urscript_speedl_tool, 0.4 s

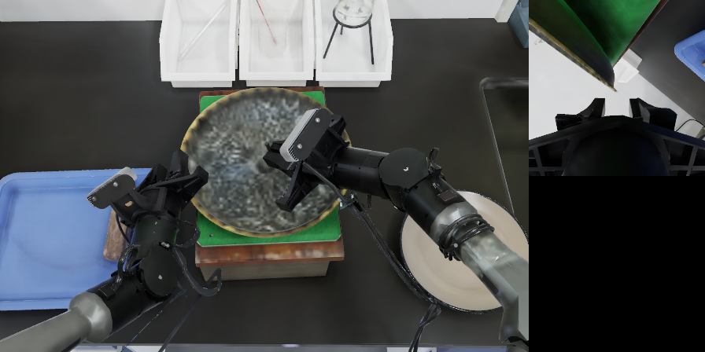R 7 653 394, -72 50 48, -52 5 -85, 5. L -160 674 387, 1 29 96, -79 59 -17, 31. Camera 869, -2 88 48, 100 2 0

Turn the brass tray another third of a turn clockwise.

speedl(in_tool([0.000, 0.000, 0.000, 0.00, 0.00, 0.00]), a=5) # right
rq_move(255) # right
speedl(in_tool([0.008, -0.007, -0.035, -0.14, -0.16, -0.04]), a=5) # left
rq_move(160) # left
